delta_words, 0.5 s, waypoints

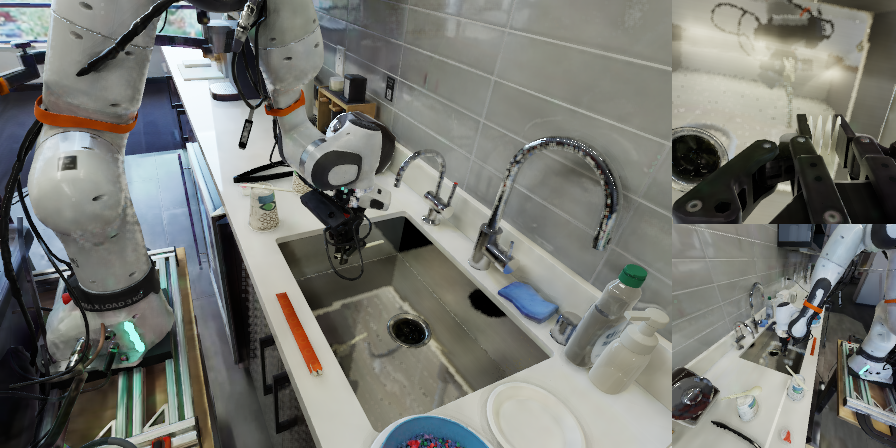R 46 626 759, -8 100 -3, -55 -2 83, 23. Camera 809, 3 57 82, 100 -5 0

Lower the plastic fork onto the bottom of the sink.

R right 11 down 141 near 5 tipright 1 close 23
